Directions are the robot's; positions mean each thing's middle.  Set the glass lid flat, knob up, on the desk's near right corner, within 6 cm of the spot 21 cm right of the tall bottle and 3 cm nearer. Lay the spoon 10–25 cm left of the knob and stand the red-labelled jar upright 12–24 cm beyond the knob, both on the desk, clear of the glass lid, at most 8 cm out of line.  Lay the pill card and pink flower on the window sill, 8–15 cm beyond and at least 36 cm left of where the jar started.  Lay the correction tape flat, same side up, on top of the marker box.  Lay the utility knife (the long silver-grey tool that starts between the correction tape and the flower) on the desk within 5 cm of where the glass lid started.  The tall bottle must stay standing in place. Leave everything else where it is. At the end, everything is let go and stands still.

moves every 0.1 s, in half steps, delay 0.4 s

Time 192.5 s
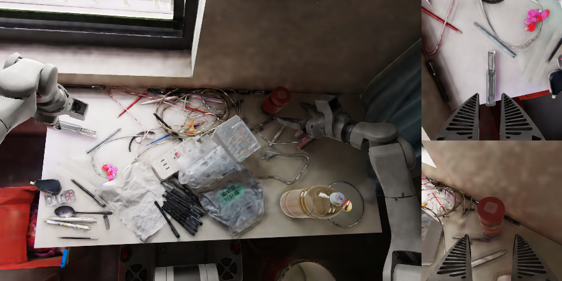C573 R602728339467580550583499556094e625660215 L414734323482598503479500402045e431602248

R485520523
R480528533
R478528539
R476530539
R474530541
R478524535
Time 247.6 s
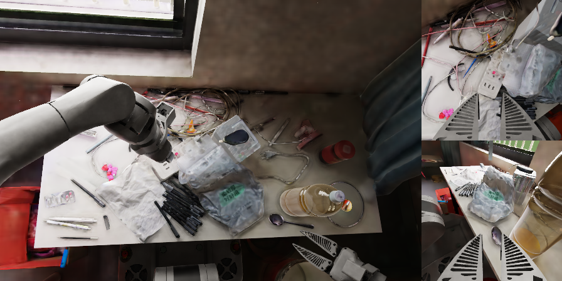C573 R603731233437562548551486585039e635627130 L492719294514599497589487456047e437588248

L458518502500480504500
L444530491498474506500
L446528490498476506500
L449530488502478504500
L445536483504476504500
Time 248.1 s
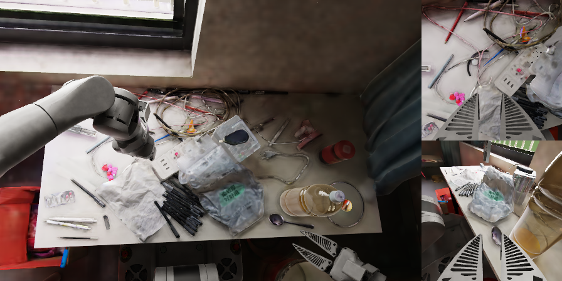C573 R603731233437562548551486585039e635627130 L479725294507600494598492479047e436590249

L439538483504476504500
L458524490502484502500
L465526486506486504500
L463532484508486504500
L467528484508488502500
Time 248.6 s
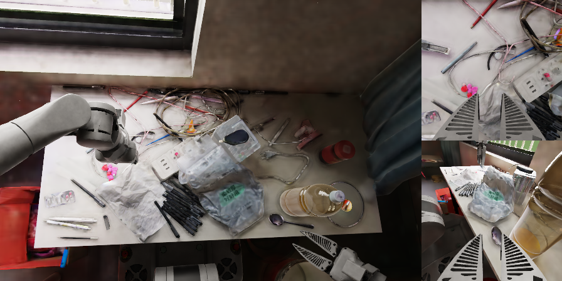C573 R603731233437562548551486585039e635627130 L464734291504600496600497503047e427592245

L472522489506490502500
L478520489506490502500
L480518491504492502500
L488510493
L490510498502498502500
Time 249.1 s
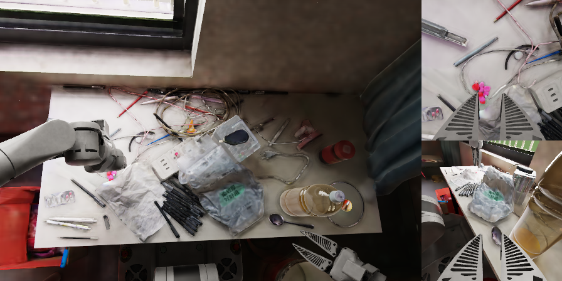C573 R603731233437562548551486585039e635627130 L455740288501600501599498515047e419595240

L492512498504496504500
L492512494504496502500
L494512494504496502500
L494512496e504494502
L494510496504496502500e506494504
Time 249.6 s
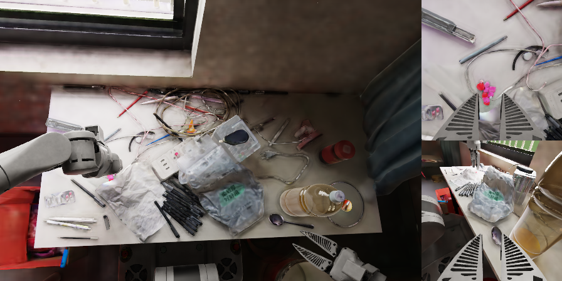C573 R603731233437562548551486585039e635627130 L452744286500600504598499521047e415596238

L500502504506496500500
L502500504
hold
hold
hold
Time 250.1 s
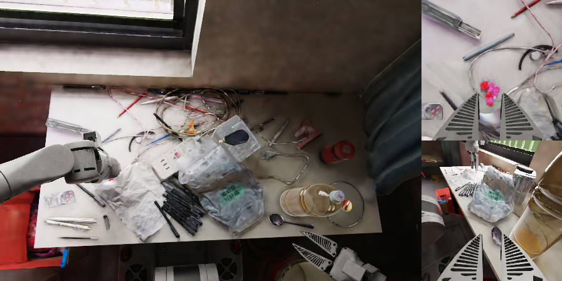C573 R603731233437562548551486585039e635627130 L451747284498600507597500525047e415597237

hold
L500514498
L498530492500496500500
L499536488
L500532490
L500522494
L500516496
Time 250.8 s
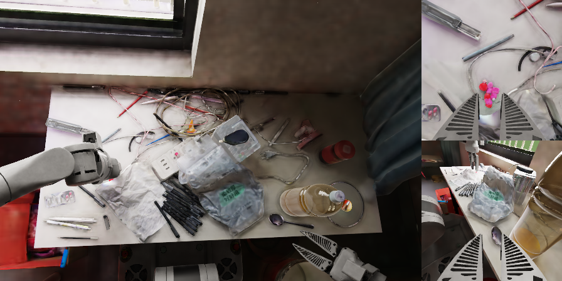C573 R603731233437562548551486585039e635627130 L451748285498600508597499526047e415597237

L500508498500502502493
L500504498500502502493
L500502498498500500486
L500504496498500500486
L502502494498500500486
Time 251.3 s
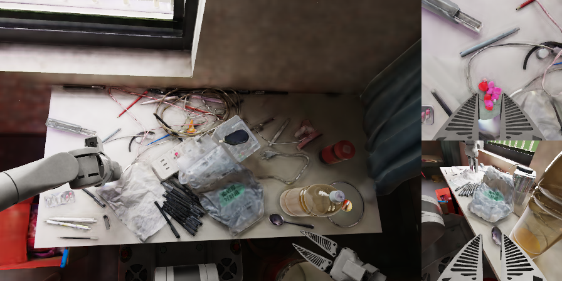C573 R603731233437562548551486585039e635627130 L451754284498600508596499527045e416601238

L502502494500500500486
L502496498500500500493
L500490500498500500493e506488502
L496474508498500500486
L497462520500502500486
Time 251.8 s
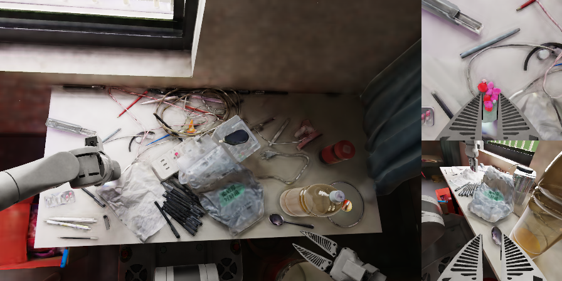C573 R603731233437562548551486585039e635627130 L450754284498600508596500527031e416600239

L495452518500502500488
L497446512500500500492
L500466506500500500494
L500500500
L500500500
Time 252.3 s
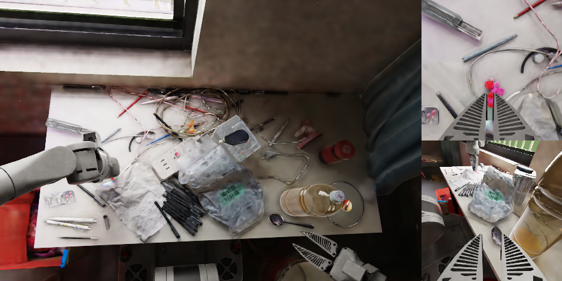C573 R603731233437562548551486585039e635627130 L450748286498600508596500526011e416597238

hold
L502496500
hold
hold
hold
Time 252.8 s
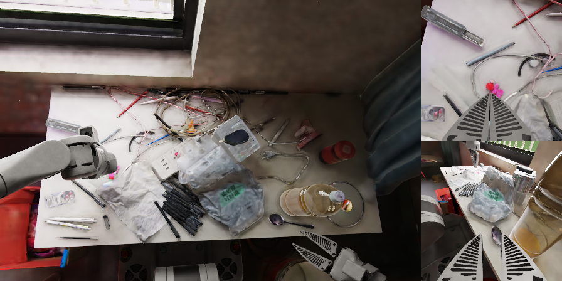C573 R603731233437562548551486585039e635627130 L449743288498600508596500527000e415594237

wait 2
L502502498500506500540
L506504498500510500540
L506508498500514500529
L506510496500516500510
L504510494500516500500
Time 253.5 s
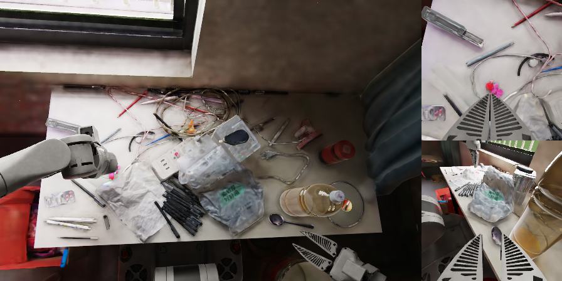C573 R603731233437562548551486585039e635627130 L449743288498600508597500526009e415594237

L504508494500514500500
L504508494498510502500
L502506496498506502500
L500504498
hold
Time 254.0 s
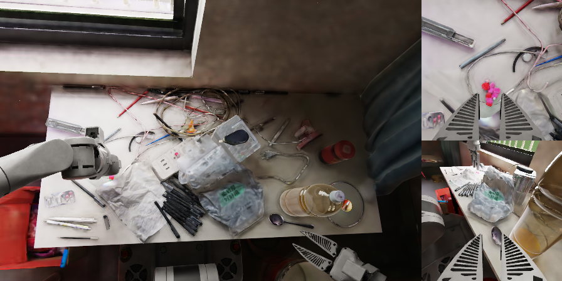C573 R603731233437562548551486585039e635627130 L451744288499600509599499514045e417594238

hold
hold
hold
hold
hold
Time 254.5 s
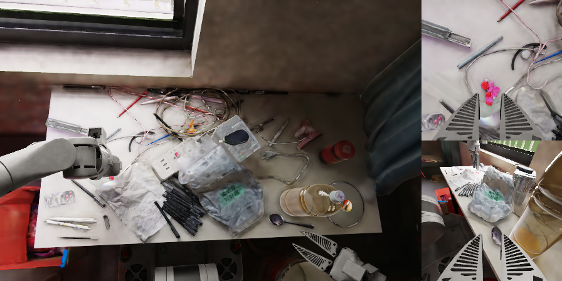C573 R603731233437562548551486585039e635627130 L452745287499600508599500511045e418594239

hold
L500518496
L502536490
L502538490
L500534492
L498524498
L498520498
L498512500502498500490
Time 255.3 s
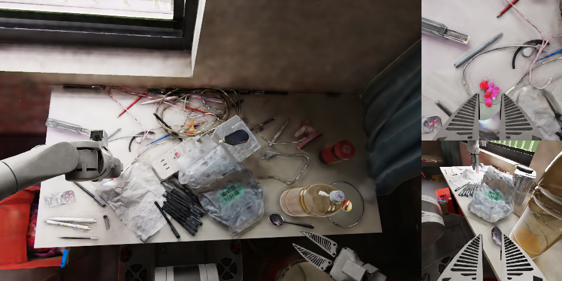C573 R603731233437562548551486585039e635627130 L452748286499600508600500510045e418596240

L500506500502498500490
L500502502
L496500506
L495500512
L497500516
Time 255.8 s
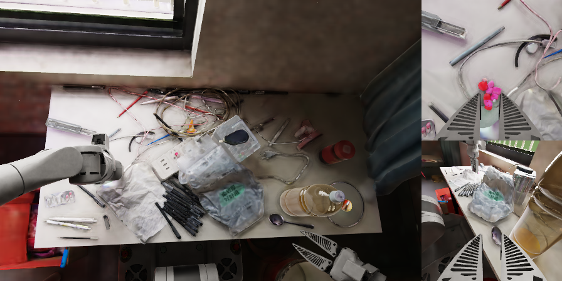C573 R603731233437562548551486585039e635627130 L452754286499600508599500510037e419600241

L497500520
L497500520
L497500516
L497500512
L500478506498500498535
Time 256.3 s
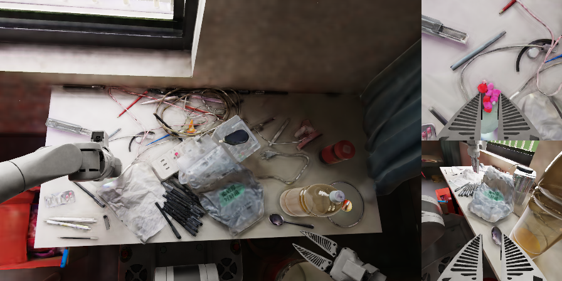C573 R603731233437562548551486585039e635627130 L451754289499600509599500510035e420600242

L502456500498502498535
L502464502502516500521e479486483
L500484502504530500506e483496487
L496498492502536498500
L498498492500536498500
